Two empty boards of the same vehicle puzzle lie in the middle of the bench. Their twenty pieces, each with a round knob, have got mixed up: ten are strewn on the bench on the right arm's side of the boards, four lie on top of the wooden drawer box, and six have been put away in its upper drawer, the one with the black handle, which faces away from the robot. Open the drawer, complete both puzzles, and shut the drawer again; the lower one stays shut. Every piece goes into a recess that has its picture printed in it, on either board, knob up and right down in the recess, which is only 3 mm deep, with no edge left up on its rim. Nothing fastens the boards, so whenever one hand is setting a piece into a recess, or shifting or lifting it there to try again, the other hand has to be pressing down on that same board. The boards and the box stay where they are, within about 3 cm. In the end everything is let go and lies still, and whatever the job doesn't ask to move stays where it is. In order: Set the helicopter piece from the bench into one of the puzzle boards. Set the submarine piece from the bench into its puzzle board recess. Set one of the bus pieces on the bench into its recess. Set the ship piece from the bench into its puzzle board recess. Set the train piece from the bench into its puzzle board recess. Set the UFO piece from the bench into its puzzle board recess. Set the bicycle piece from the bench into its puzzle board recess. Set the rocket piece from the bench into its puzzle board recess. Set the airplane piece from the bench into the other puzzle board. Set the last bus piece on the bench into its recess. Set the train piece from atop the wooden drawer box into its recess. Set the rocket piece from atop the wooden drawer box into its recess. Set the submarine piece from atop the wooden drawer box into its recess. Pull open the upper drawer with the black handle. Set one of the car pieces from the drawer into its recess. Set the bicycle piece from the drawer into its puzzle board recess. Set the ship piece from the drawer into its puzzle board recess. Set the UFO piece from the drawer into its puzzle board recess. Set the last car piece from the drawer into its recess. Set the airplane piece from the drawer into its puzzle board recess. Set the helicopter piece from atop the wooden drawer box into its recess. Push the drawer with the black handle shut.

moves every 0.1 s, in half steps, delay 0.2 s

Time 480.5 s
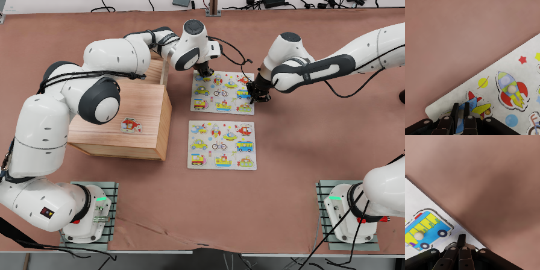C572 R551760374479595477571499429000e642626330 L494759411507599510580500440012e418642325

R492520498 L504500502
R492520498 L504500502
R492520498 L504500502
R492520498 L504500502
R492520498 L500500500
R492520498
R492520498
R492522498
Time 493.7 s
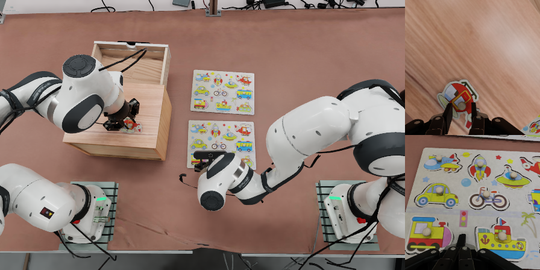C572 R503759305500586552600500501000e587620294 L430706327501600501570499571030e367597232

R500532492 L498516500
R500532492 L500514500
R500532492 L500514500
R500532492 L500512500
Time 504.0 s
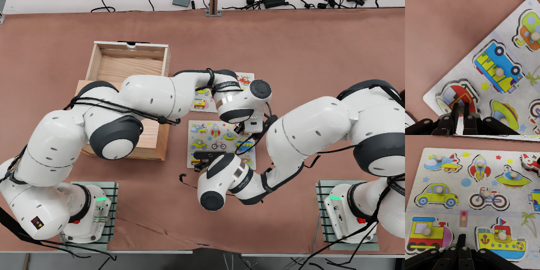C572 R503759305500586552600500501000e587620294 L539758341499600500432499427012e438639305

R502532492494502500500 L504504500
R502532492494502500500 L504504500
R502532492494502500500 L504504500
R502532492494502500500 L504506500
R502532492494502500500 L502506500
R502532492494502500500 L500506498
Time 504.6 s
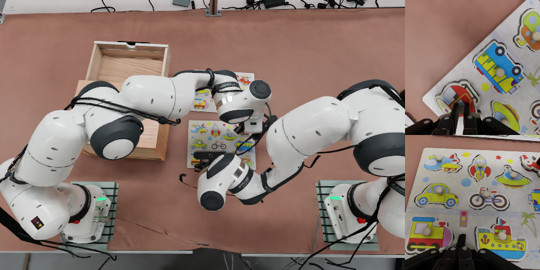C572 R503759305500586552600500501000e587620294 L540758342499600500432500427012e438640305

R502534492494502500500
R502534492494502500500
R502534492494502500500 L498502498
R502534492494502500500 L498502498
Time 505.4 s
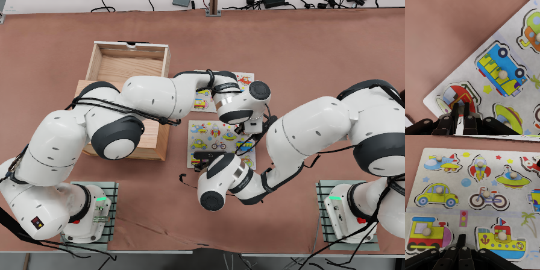C572 R503759305500586552600500501000e587620294 L540760342500600500432500427012e439640305

R502532492494502500500 L496504500
R502532492494502500500 L498502498
R502532492494502500500
R502532492494502500500
R502532492494502500500
R502532492494502500500
R502532492494502500500
R502532492494502500500
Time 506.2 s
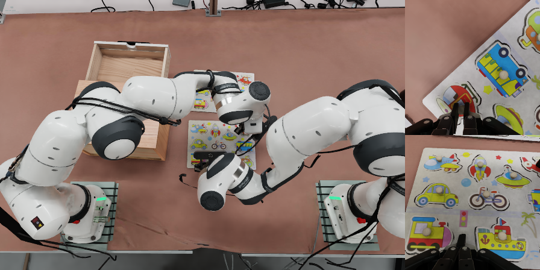C572 R503759305500586552600500501000e587620294 L540760342500600501432500426012e439640305

R502532492494502500500
R502532492494502500500
R502532492494502500500
R502532492494502500500
R502532492494502500500
R502534492494502500500
R502534492494502500500
R502534492494502500500 L498502498498500500518
R502532492494502500500 L498502498498500500518
R502532492494502500500 L498502498498500500518
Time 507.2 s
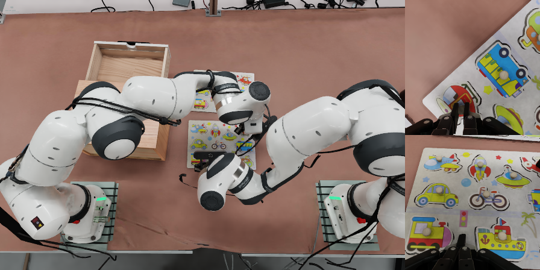C572 R503759305500586552600500501000e587620294 L540760342500600501433501426012e439640305

R502532492494502500500 L496502498498500500507
R502532492494502500500 L496500500
R502532492494502500500
R502532492494502500500
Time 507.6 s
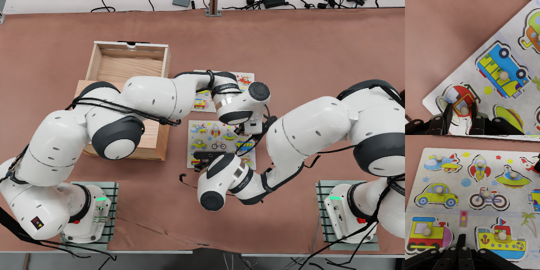C572 R503759305500586552600500501000e587620294 L540760342500600501433501426030e438640305

R502532492494502500500
R502532492494502500500
R502532492494502500500
R502532492494502500500
R502532492494502500500
R502532492494502500500
R502532492494502500500
R502532492494502500500
R502532492494502500500
R502532492494502500500
R502532492494502500500
R502532492494502500500
R502532492494502500500 L496484500
R502532492494502500500 L496468500
R502532492494502500500 L490438506500490502500
R502532492494502500500 L484410510500480502500
R502532492494502500500 L463382521500468502500
R502532492494502500500 L447364531498460502500
R502518492494502500500 L425364542498456502471
R502504492494502500500 L413372550498456504471
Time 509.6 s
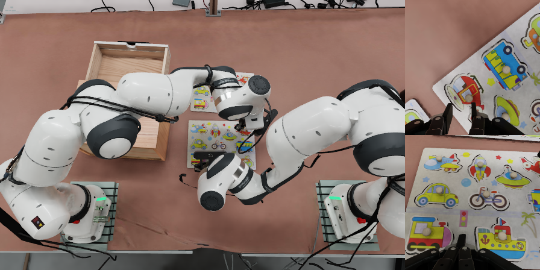C572 R503759305500586552600500501000e587620294 L538750346500600501443501418030e435635305

R506478492490502500500 L407382551500454504472
R512452494486502500500 L407390551500454504489
R530422495476502499500 L409392551500454502500
R548398501466500499500 L411392550500454502500
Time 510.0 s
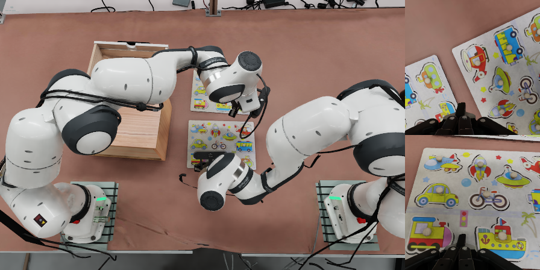C572 R503759304500586551600500500000e589619294 L526735356499600501463501407001e427624304

R578392506460498501540 L413392550500454502500
R602396513460496501540 L415390550498454502500
R620408513462496501540 L417390550498454502500
R628418512464498501540 L419390550498454500500
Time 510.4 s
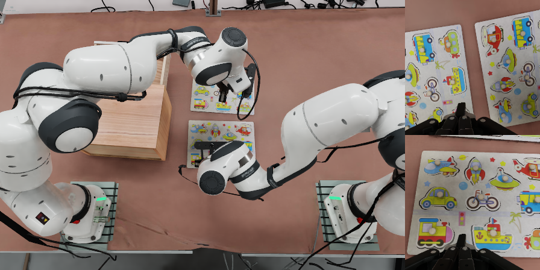C572 R507745305501594533600499499013e600610294 L512722366498600501486501401001e419617303

R620430509468498503540 L419392552500454500500
R610438511472498503540 L419394552500454500500
R594448515480498503539 L414406556498454500500
R582454516486498504526 L412418560498454500500
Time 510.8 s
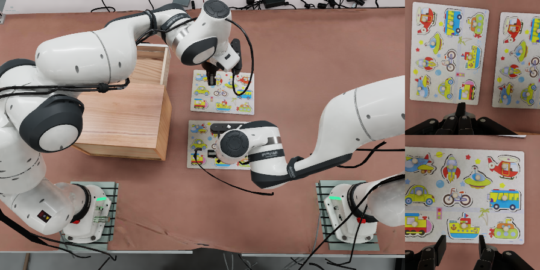C572 R521734305501599511600499499062e616600286 L499710377496600501510501401001e413611301

R564464518494498504514 L410438565498456500500
R554468518496500502500 L410452571498456498500
R544476515 L412464574498454498500
R538480515498500500500 L414468574496454498500
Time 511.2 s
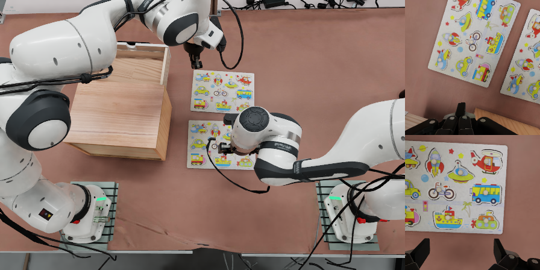C572 R530729306500600501600500500088e622595273 L483703388495600500533502406001e407609301

R530486515 L416468574496454498500
R526488515 L418468578498456498500
R520492513 L422470582498456498500
R518492509 L424474584498456498500
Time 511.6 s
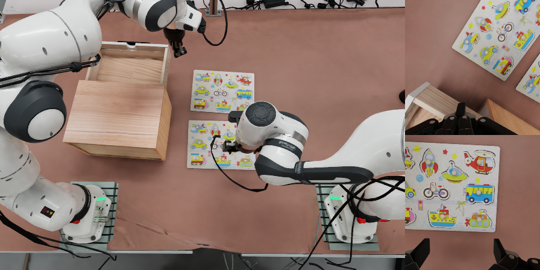C572 R533727306501600500600499500088e623594267 L468702398494600498552501415001e404609304

R516494508 L425478588496454496500
R516494508 L427482590496454496500
R514492508 L427482594496456496500
R514492508 L429482596498456496500
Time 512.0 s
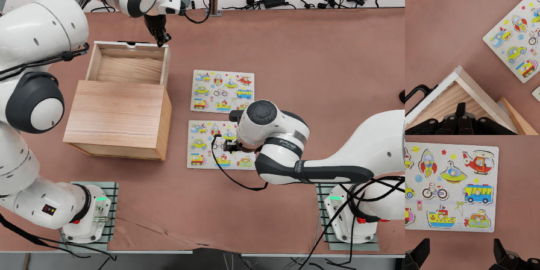C572 R533727307501600499600499500088e623594267 L449701411495600497573502431001e400611308

R514492508 L429482598498456496500
R514492508 L429482598498456498500
R514492508 L429486598498456498500
R514492508 L431490598498456496500
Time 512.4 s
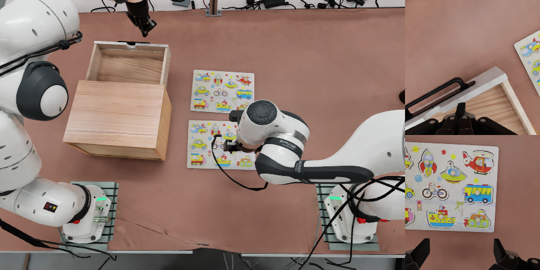C572 R534727307501600499600499500088e623594266 L433701424495600495587502450001e397616315

R510494508 L445522589498456496500
R506498504 L458552579498456496500
L486574556498460496500
L509584536498464496500
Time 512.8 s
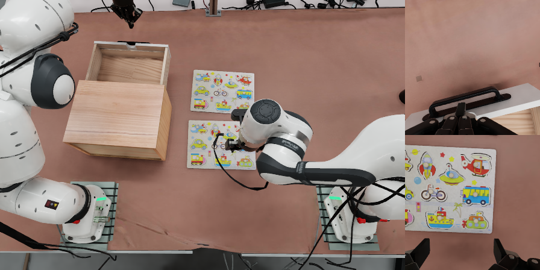C572 R535726308501600501600499500088e624594263 L419705435497600493596501473001e395624323

L523574527502470496500
L529558521504476498500
L526538517504486498500
L524526511502494498500
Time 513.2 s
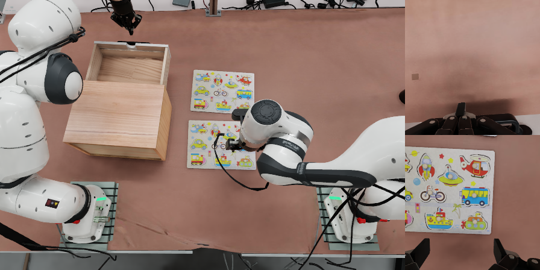C572 R535726308501600501600499500088e624594263 L417721439498600491599501490001e394631329

L524512509
L524506509
L524500509
L524496509
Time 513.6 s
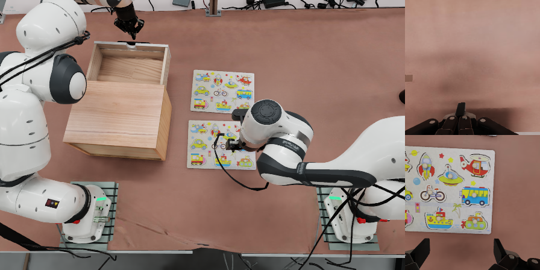C572 R535726308501600501600499500088e624594263 L417727439498600490600501493001e394634330

L524490509
L524488509
L524486509
L524486509
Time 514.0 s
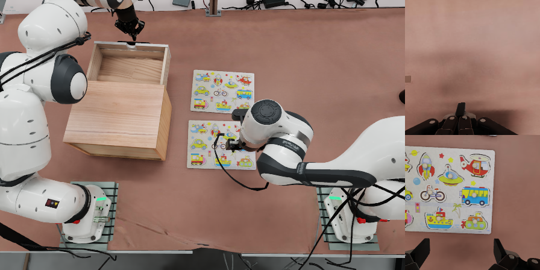C572 R535726308501600501600499500088e624594263 L417728439498600490600501493001e394635331

L524486509
L524486509
L520486507
L514486506
L506488506
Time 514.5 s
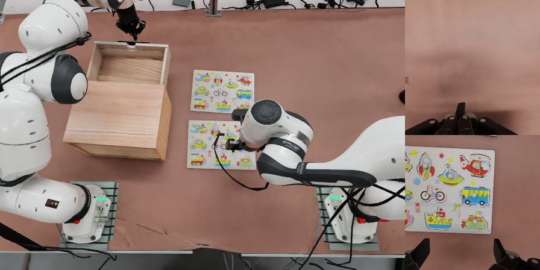C572 R535726308501600501600499500088e624594263 L419728439499600491600500493001e395635331

L502490506
L500490504
L500492504
L500492504
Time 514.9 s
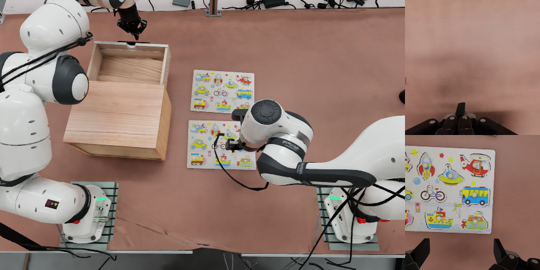C572 R535726308500600500600500500088e624594263 L420727439499600491600500493001e395635330

L500492504
L500492504
L502492504
L502492504
L502494502
L500496500
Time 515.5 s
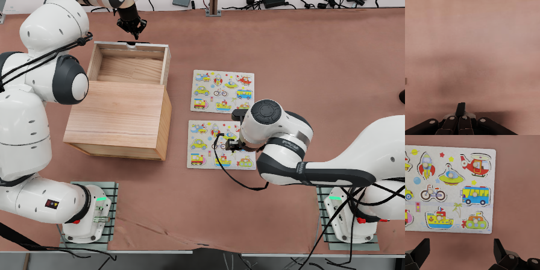C572 R535726307500600500600500500088e624594263 L420727440499600492600500493001e395634330

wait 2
L500498486
L499498472
L497498448496500500500
L494496422
L491492398492500500500
L489490382492500500500
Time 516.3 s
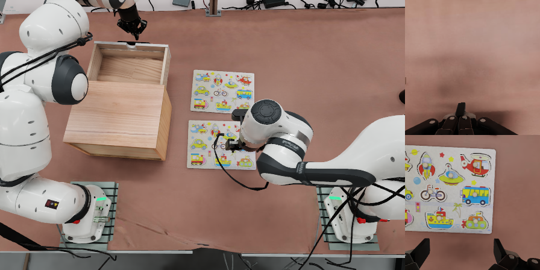C572 R535726308500600500600500500088e624594263 L420728438500600491600500493001e395632329

L489488394494500500500
L489488390494500500500
L489490376490500502500
L491490388490500502500
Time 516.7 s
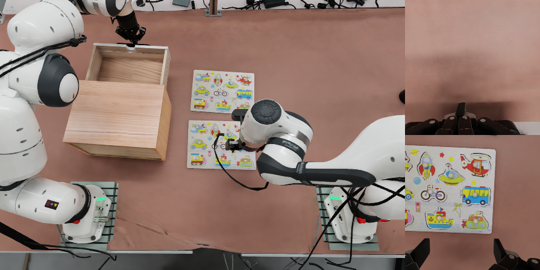C572 R535726308500600500600500500088e624594263 L419727428500599490600500493001e395623323

L491490380490500502500
L490490374490500502500
L491490388490500502500
L491490380490502500500
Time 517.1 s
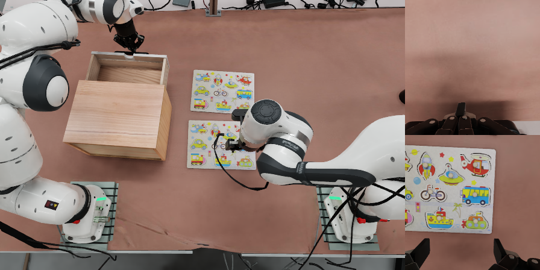C572 R535726308500600500600500500088e624594263 L418727418499599487600500493001e394617318

L492490374490502500500
L493490388492502500500
L493490388492502500500
L493490388492502502500
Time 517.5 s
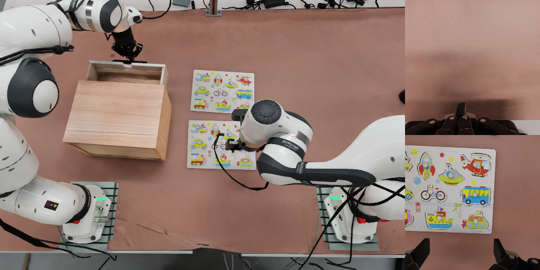C572 R535726308500600500600500500088e624594263 L417727405499599483600500494001e392610311

L493490394492502502500
L493488398494502502500
L495488408
L494488418496502500500
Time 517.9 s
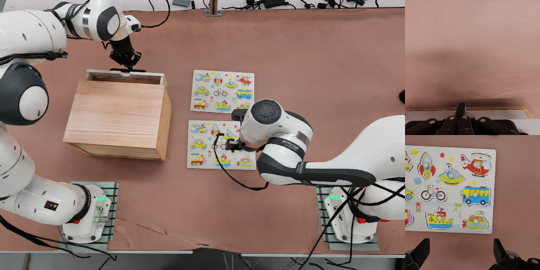C572 R535726308500600500600500500088e624594263 L417727395499598480600500493001e391606305

L496488428
L498488436
L498490440
L500490442
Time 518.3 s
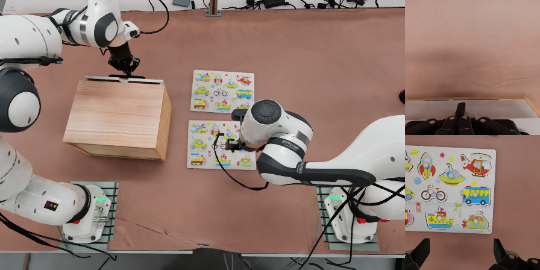C572 R535726308500600500600500500088e624594263 L416727389499598480600500494001e390603301

L500490444
L500490444
L499490450
L499490448
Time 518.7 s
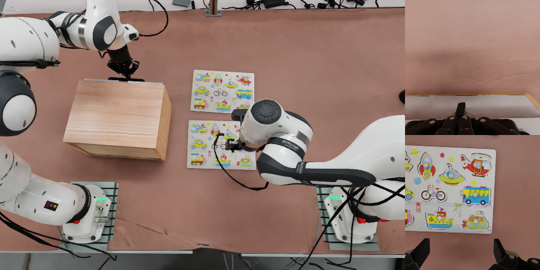C572 R535726308500600500600500500088e624594263 L416727386499598479600500493001e390602299

L499490448
L499490452
L499490456
L501490460
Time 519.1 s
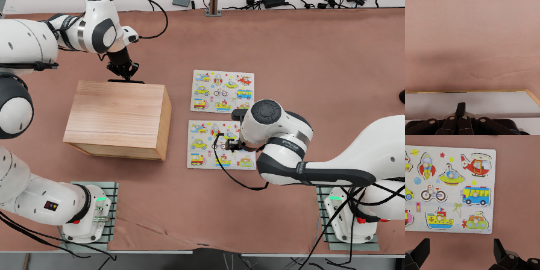C572 R535726308500600500600500500088e624594263 L416727384499598479600500493001e389601298

L501490464
L501490468
L501490470
L501490470
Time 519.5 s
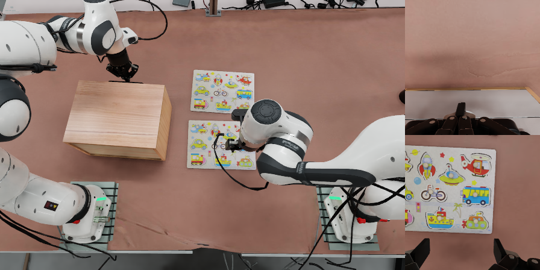C572 R535726308500600500600500500088e624594263 L416727383499598480600499493001e389600296

L501490470
L501490470
L500488488
L502484506
L503460530502500502500
L502438554506500500500
L502402562516502500540
L498374558524502501540
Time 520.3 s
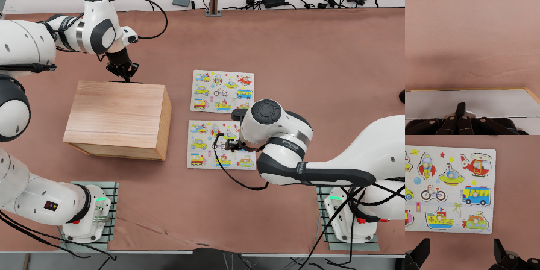C572 R535726308500600500600500500088e624594263 L416724385500598481600499494001e389600295

L493372540524502501540
L485378522524502503540
L482404507518502505540
L482430501514502506540
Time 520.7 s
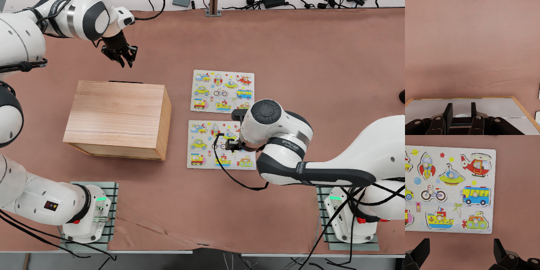C572 R535726308500600500600500500088e624594263 L418709393503600492600497494036e387598291

L482462497508502508534
L482480495506502508520
L484494496502502508507
L486500496502502508500
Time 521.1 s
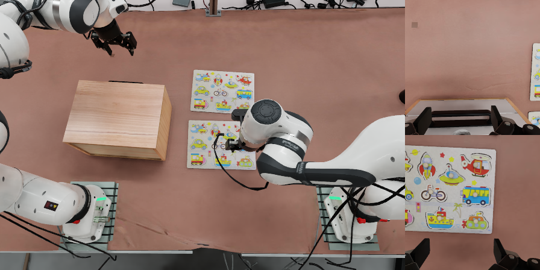C572 R535726308500600500600500500088e624594263 L418697395503600500600497494089e385595284

L486500496502502508500
L486500496502502508500
L486500496502502506500
L488500496502502506500
L488500496502502506500
L488498496502502506500
L488498498502502506500
L488498498502502506500
L488498498502504506500
L488498498502502506500
L488498498502504506500
L488498498502504506500
L488498498502504506500
L488498498502502506500
L488498498502502506500
L490498496502502506500
L490498496502502506500
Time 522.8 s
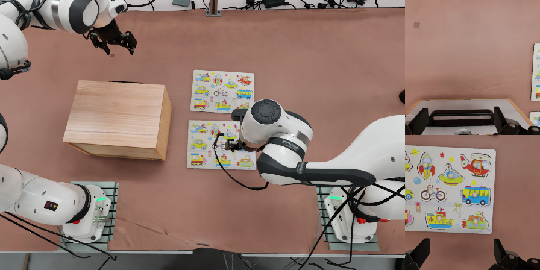C572 R535726308500600500600500500088e624594263 L417697395502600500600498494090e385595284

L490498496
L492498496
L492498496
L492498496
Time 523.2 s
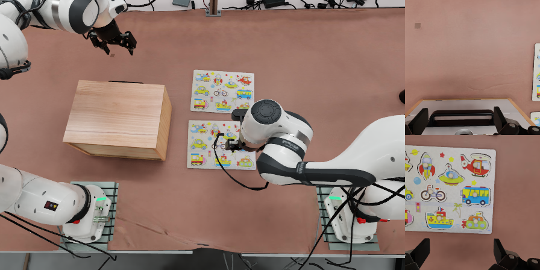C572 R535726308500600500600500500088e624594263 L417697395502600500600498494090e385595284

L494498496
L496498496
L496500498
hold
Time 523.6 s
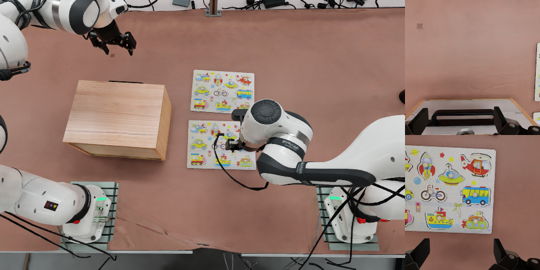C572 R535726308500600500600500500088e624594263 L417697394500600500600500493090e385595283

hold
hold
hold
hold
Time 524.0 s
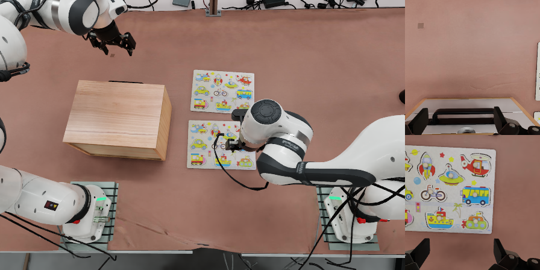C572 R535726308500600500600500500088e624594263 L416697394500600500600500493090e385595283

hold
hold
hold
hold
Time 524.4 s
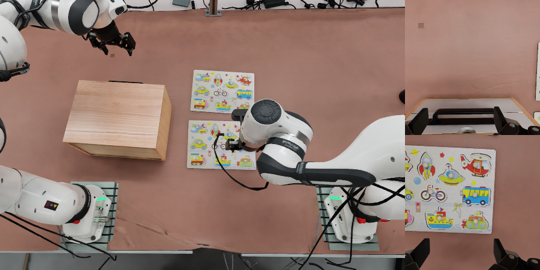C572 R535726308500600500600500500088e624594263 L416697394500600500600500493090e385595283

hold
hold
hold
hold
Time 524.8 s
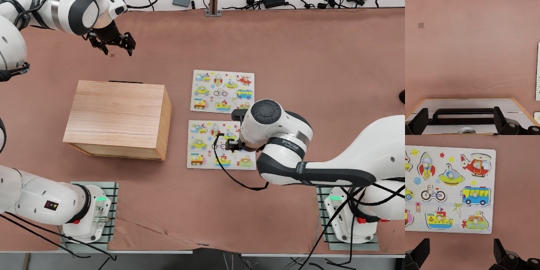C572 R535726308500600500600500500088e624594263 L416697394500600500600500493090e385595283

hold
hold
hold
hold
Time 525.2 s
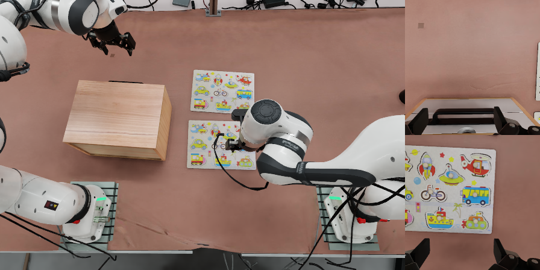C572 R535726308500600500600500500088e624594263 L416697394500600500600500493090e385595283

done
